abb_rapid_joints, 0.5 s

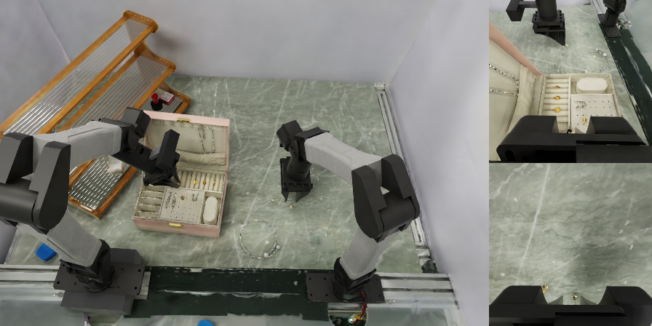R joints 25 99 63 -51 1 25, 239 -175 31, 6 2 -100, 0 -100 -2, 28. L joints -10 91 48 -39 47 80, 239 151 110, -8 -74 -67, -99 12 -1, 10. Camera -183 -2 922, 52 -3 -85, 1 -100 4
T_ROB_R: MoveAbsJ [24.9,99.1,63.5,-50.9,0.6,24.9], vmax, fine, tool0;
T_ROB_R: g_MoveTo 27.9;
T_ROB_L: MoveAbsJ [-10.0,90.9,47.9,-39.2,47.3,80.5], vmax, fine, tool0;
T_ROB_L: g_MoveTo 9.6;

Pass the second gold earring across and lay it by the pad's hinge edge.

T_ROB_R: MoveAbsJ [25.0,100.3,60.4,-49.0,0.6,24.1], vmax, fine, tool0;
T_ROB_R: g_MoveTo 27.3;
T_ROB_L: MoveAbsJ [-11.8,92.8,44.7,-34.8,47.1,78.5], vmax, fine, tool0;
T_ROB_L: g_MoveTo 6.0;
